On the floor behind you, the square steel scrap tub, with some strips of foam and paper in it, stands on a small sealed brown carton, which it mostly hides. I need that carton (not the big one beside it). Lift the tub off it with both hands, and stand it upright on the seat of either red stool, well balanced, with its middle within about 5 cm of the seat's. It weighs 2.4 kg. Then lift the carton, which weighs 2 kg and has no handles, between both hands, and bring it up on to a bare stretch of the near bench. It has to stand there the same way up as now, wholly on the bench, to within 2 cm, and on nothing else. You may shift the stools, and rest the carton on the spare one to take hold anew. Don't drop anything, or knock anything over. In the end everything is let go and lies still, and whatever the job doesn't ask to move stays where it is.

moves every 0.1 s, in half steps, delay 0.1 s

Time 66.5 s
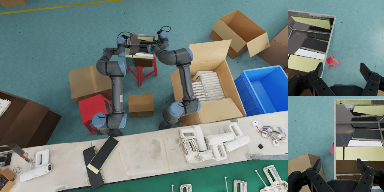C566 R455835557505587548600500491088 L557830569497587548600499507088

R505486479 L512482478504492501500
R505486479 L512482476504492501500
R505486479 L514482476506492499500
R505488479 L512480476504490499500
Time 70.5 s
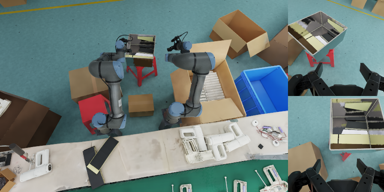C566 R459811520505587549600500491088 L581797526467571562582488556088

R504494486 L507490483
R504494488 L506490485502494500500
R504494486 L506490487
R505492483 L509490481502494498500
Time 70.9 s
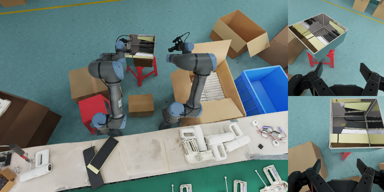C566 R459809517505587549600500491088 L583795523465569563580487559088

R504494484 L507490483
R504494486 L507492483502494498500
R504496488 L506492487502494500500
R504496488 L506494487
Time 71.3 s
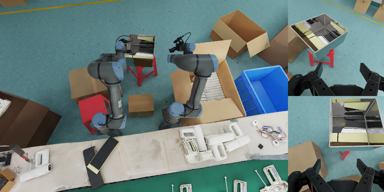C566 R459808515505587549600500491088 L584793520464569563578485561088

R504498488 L506494489502496500500
R504496490 L504494488
R503496492 L504496490
R503498492 L504494490500498500500
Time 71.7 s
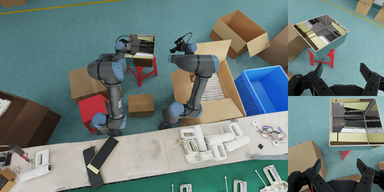C566 R460807514505587549600500491088 L585792519462568563576484563088

R504500490 L504496490502496500500
R503500492 L504496490
R503498492 L501498492
R503498494 L501498494
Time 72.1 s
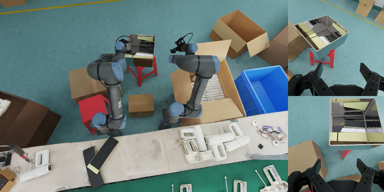C566 R460806512505587549600500491088 L586791517461567563575484564088

R503500492 L501498494500498500500
R505502495 L501498494
R505500495 L501500494
R503500494 L501500494500498500500
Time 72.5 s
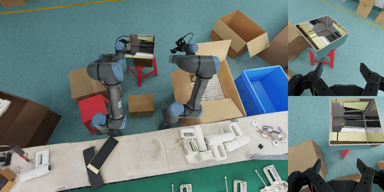C566 R460806512505587549600500491088 L586790517461567563575483564088

R503500494 L503498494
R503500494 L503498494
R503498496 L501498494500498502500
R503500494 L501500494
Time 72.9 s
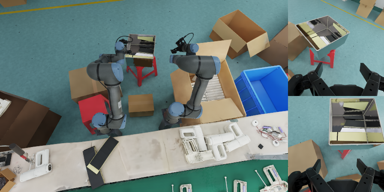C566 R460805511505587549600500491088 L587790516460567563574483565088

R503502494 L501498492
R503502494 L501500494500498500500
R503500496 L501500496
R503502496
